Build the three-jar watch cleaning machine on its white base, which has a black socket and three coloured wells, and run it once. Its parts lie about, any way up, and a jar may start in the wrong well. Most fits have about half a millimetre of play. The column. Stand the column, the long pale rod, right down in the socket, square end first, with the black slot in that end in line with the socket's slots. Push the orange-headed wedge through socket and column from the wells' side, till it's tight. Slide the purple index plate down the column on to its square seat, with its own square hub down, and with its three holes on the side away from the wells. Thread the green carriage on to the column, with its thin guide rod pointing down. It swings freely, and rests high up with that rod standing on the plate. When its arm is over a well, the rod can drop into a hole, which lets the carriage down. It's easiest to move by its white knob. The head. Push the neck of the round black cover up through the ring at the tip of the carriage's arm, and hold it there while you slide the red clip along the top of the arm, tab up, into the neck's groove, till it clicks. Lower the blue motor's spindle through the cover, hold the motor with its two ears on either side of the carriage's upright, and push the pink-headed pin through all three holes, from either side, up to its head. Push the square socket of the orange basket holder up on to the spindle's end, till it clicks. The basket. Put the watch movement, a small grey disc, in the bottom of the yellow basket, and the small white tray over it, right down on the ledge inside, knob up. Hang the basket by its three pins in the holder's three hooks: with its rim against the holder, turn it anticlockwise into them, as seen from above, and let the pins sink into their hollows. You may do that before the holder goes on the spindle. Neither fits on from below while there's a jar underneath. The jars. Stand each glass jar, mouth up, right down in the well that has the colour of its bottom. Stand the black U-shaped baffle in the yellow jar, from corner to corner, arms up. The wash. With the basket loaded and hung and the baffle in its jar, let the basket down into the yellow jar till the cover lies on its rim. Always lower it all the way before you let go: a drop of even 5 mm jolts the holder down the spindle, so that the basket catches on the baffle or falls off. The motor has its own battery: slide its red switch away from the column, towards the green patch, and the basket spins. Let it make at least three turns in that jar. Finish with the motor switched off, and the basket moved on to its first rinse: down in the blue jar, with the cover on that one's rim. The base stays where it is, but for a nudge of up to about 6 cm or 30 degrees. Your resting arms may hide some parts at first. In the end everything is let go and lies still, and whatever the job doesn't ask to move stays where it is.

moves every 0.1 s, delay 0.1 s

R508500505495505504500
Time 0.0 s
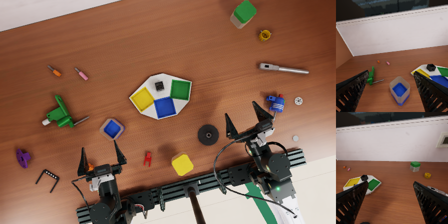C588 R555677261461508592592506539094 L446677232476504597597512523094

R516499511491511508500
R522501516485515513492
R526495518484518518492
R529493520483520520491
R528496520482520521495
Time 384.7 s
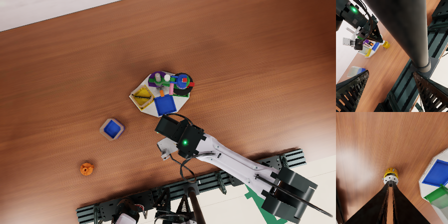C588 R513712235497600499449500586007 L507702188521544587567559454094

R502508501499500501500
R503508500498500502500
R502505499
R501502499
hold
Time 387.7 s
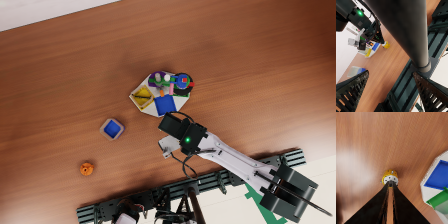C588 R514714236493600497450499586007 L507702188521544587567559454094

R488467506504500506500
R490469505503501505500
R490481506502501503500
R491492506502501502500
R497503502500500500500
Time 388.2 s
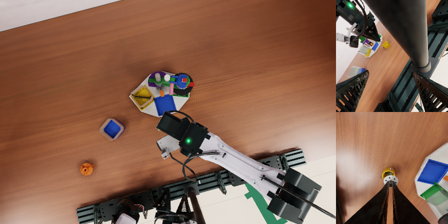C588 R512708236492600498450498586007 L507702188521544587567559454094

R505513498499500497500
R505511498
R505507497
R501502499
hold
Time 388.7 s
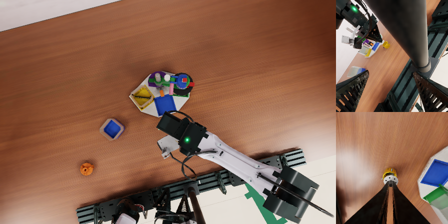C588 R513711236494600497450500586007 L507702188521544587567559454094

hold
R502504500
R502507499
R504509499
R504510499
R503507499
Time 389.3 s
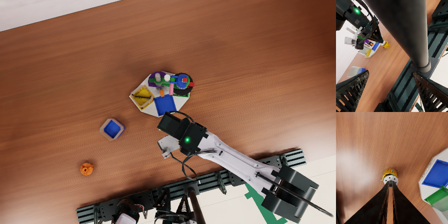C588 R513713236494600497450499586007 L507702188521544587567559454094

R503504499
R502501500
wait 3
R501502501
R500504500
R501505500
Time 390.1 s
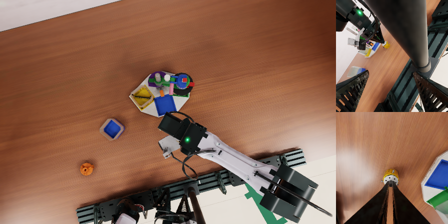C588 R514714235494600497450500586007 L507702188521544587567559454094

R501506500500499499500
R501507500
R502508500
R502508499
R502504499
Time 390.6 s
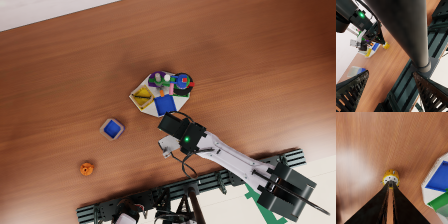C588 R514716235494600497449500586007 L507702188521544587567559454094

hold
hold
hold
R501501500500500500505
R501501500500500500505
R501500500
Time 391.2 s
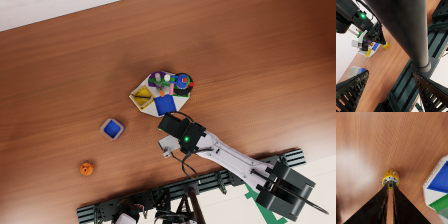C588 R514717235494600497449500586010 L507702188521544587567559454094

hold
R495486504502500503500
R490472507503500506500
R489461512503502508500
R487451518504504511500
